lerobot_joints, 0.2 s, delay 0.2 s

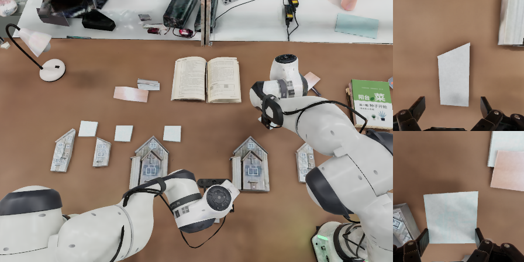R joints 69 36 -48 -114 29 118 -29, 480 -314 74, -25 -13 -96, 56 -83 -3, 73. L joints -108 27 27 -121 -19 142 -69, 97 -41 70, 0 1 -100, 4 -100 -1, 87. Camera 1 4 1129, 38 2 -93, 3 -100 -1
{"right_j1.pos": 69.0, "right_j2.pos": 35.6, "right_j3.pos": -48.4, "right_j4.pos": -114.0, "right_j5.pos": 28.7, "right_j6.pos": 117.8, "right_j7.pos": -29.4, "right_grip.pos": 83, "left_j1.pos": -107.9, "left_j2.pos": 26.5, "left_j3.pos": 26.8, "left_j4.pos": -120.6, "left_j5.pos": -19.2, "left_j6.pos": 141.6, "left_j7.pos": -69.4, "left_grip.pos": 100}

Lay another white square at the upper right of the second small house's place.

{"right_j1.pos": 73.5, "right_j2.pos": 33.9, "right_j3.pos": -47.1, "right_j4.pos": -115.9, "right_j5.pos": 30.1, "right_j6.pos": 122.4, "right_j7.pos": -26.8, "right_grip.pos": 38, "left_j1.pos": -107.9, "left_j2.pos": 26.5, "left_j3.pos": 26.8, "left_j4.pos": -120.6, "left_j5.pos": -19.2, "left_j6.pos": 141.6, "left_j7.pos": -69.4, "left_grip.pos": 100}
